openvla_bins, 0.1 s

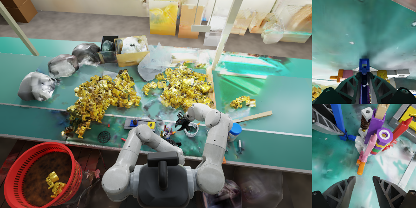R 176 193 1354, -43 60 68, -50 -78 37, 31. L 101 289 1328, -18 -18 97, -97 22 -13, 8. Camera 1310, -1 -54 -84

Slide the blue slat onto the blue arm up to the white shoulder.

127 130 128 121 135 137 97 128 128 128 128 128 128 0
